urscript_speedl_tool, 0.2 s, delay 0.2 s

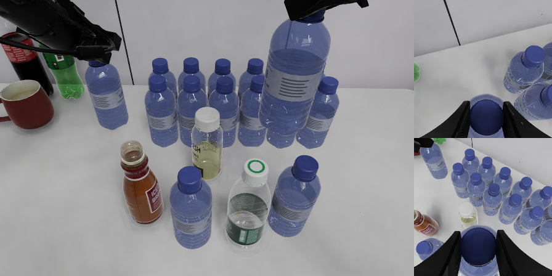R 98 89 279, -38 72 59, 84 0 54, 29. L -189 234 446, 19 76 62, 96 0 -29, 29. Camera 440, 0 70 72, 100 -1 0

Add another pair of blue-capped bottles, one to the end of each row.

speedl(in_tool([0.021, -0.019, 0.013, 0.05, 0.02, -0.04]), a=5) # right
rq_move(229) # right
speedl(in_tool([0.026, 0.022, 0.111, -0.02, -0.02, 0.03]), a=5) # left
rq_move(228) # left
